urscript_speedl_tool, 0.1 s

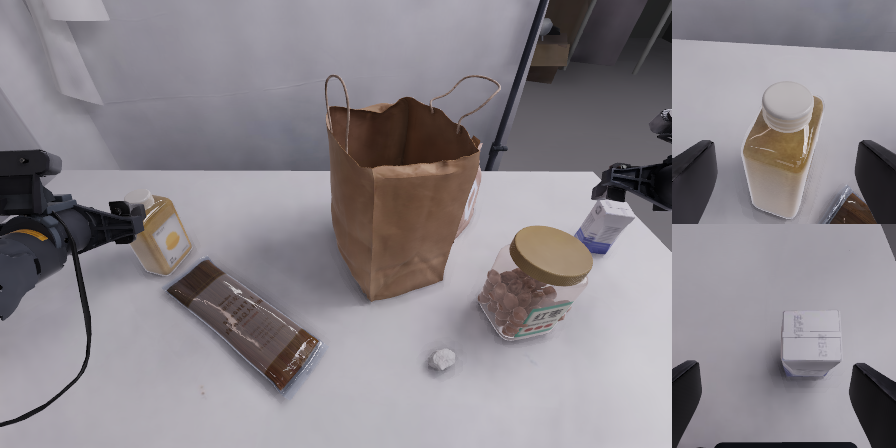R 459 328 412, 8 76 64, 97 9 -23, 84. L -332 301 358, -3 46 89, 100 0 3, 75. Camera 479, -1 67 74, 100 2 0

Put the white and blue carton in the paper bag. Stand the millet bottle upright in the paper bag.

speedl(in_tool([-0.014, 0.025, 0.014, -0.05, -0.02, -0.09]), a=5) # right
rq_move(40) # right
speedl(in_tool([0.000, 0.000, 0.000, 0.00, 0.00, 0.00]), a=5) # left
rq_move(63) # left
